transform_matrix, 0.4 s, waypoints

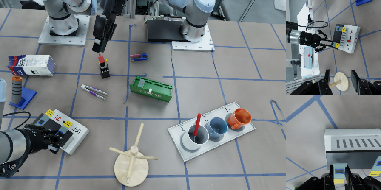R 671 -238 134, -43 25 -87, -51 -86 0, 25. L 456 -95 333, 64 -32 -70, -69 15 -70, 44. Camera 881 -1 772, -51 8 -86, 2 100 8
right matrix: 0.742 -0.513 -0.431 0.671 -0.446 -0.858 0.253 -0.238 -0.500 0.004 -0.866 0.134; gripper: 0.025
left matrix: -0.333 -0.693 0.640 0.456 -0.935 0.154 -0.320 -0.095 0.124 -0.705 -0.699 0.333; gripper: 0.044

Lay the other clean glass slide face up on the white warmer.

right matrix: 0.741 -0.514 -0.431 0.671 -0.447 -0.858 0.254 -0.239 -0.501 0.004 -0.866 0.127; gripper: 0.000
left matrix: -0.334 -0.693 0.639 0.456 -0.935 0.154 -0.320 -0.095 0.123 -0.704 -0.699 0.333
